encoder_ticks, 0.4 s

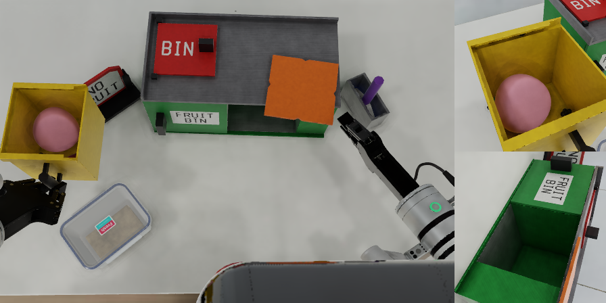R joints 17 82 1 98 -80 -58 -155, 349 -133 163, 85 44 -29, 12 37 92, 18. L joints -21 -42 -5 -122 42 28 60, 272 286 142, 55 -26 -79, -42 -91 0, 14. Camera 101 44 791, 32 -1 -95, -2 -100 0
2244,2984,2058,3168,1143,1389,286,18,1812,1570,1991,655,2522,2362,2734,14

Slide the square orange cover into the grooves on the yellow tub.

2157,3270,2009,2692,867,1173,713,17,1812,1570,1991,655,2522,2362,2734,0
